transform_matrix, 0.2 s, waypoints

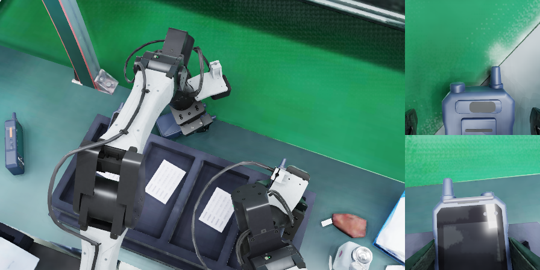R 390 -23 96, 81 -9 -59, -12 -99 -1, 55. L 530 206 31, 24 -25 -94, -74 -68 -1, 91. Camera 85 31 949, 39 14 -91, 34 -94 0
right matrix: 0.581 -0.115 0.806 0.390 -0.076 -0.993 -0.087 -0.023 0.811 -0.011 -0.585 0.096; gripper: 0.055
left matrix: 0.631 -0.737 0.243 0.530 -0.695 -0.675 -0.246 0.206 0.345 -0.013 -0.938 0.031; gripper: 0.091

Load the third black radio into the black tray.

right matrix: 0.614 -0.076 0.786 0.386 -0.064 -0.997 -0.047 -0.022 0.787 -0.021 -0.617 0.088; gripper: 0.034
left matrix: 0.650 -0.731 0.207 0.527 -0.688 -0.682 -0.248 0.203 0.323 0.019 -0.946 0.013; gripper: 0.092
